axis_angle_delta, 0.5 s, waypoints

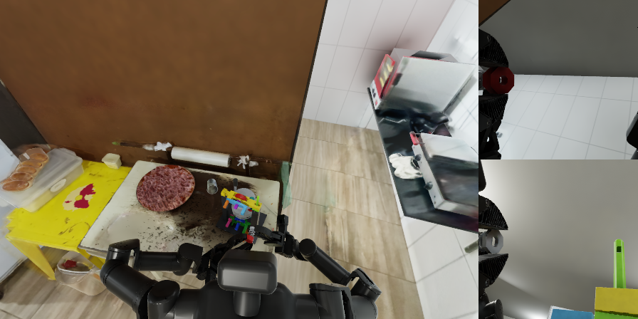R 313 -33 323, -1 72 70, 26 68 -69, 28. L 266 -6 318, 26 -76 60, -24 -65 -72, 31. Camera -121 26 1207, 68 1 -73, 4 -100 2

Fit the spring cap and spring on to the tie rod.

right position: 0.0 0.1 0.0; rotation: -0.55 0.36 0.75 0.3; gripper: 4.1
left position: 0.1 -0.1 0.1; rotation: 0.24 -0.75 -0.61 0.9; gripper: 0.0
